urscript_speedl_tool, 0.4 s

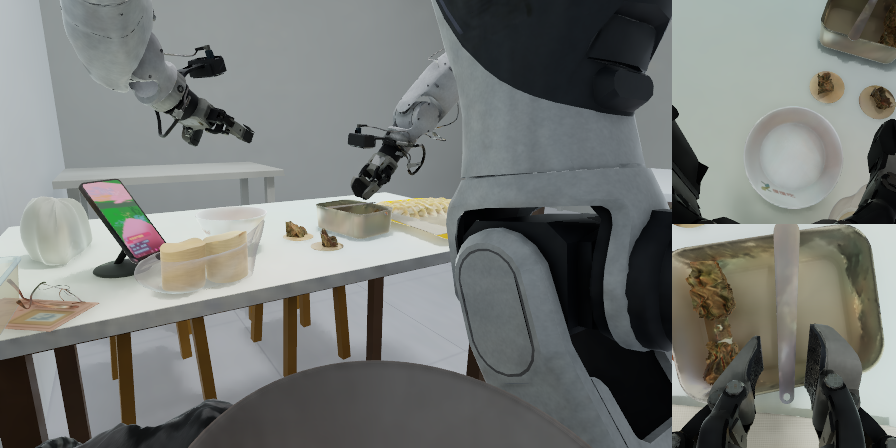R 64 158 981, -57 77 -28, -53 -9 84, 31. L -221 18 819, 41 50 76, 88 1 -48, 119. Camera 246, 0 23 97, 100 0 0

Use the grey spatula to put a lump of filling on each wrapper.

speedl(in_tool([0.071, 0.022, -0.191, -0.13, 0.18, 0.37]), a=5) # right
rq_move(69) # right
speedl(in_tool([0.000, 0.000, 0.000, 0.00, 0.00, 0.00]), a=5) # left
rq_move(0) # left
